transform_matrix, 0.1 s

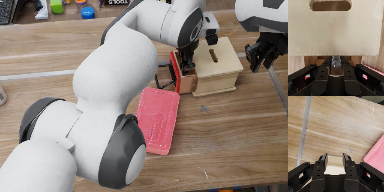R 516 -363 254, 0 0 -100, -26 97 0, 32. L 668 -208 89, 1 -7 -100, -100 -8 -1, 17. Camera 12 3 883, 57 -7 -82, -12 -99 0
right matrix: -0.967 -0.255 -0.005 0.516 -0.255 0.967 0.002 -0.363 0.004 0.003 -1.000 0.254; gripper: 0.032
left matrix: 0.080 -0.997 0.015 0.668 -0.994 -0.081 -0.068 -0.208 0.069 -0.009 -0.998 0.089; gripper: 0.017

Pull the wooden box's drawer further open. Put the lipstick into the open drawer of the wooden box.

right matrix: -0.967 -0.255 -0.005 0.516 -0.255 0.967 0.002 -0.363 0.005 0.003 -1.000 0.254
left matrix: 0.080 -0.997 0.012 0.667 -0.995 -0.081 -0.060 -0.207 0.060 -0.007 -0.998 0.085; gripper: 0.029
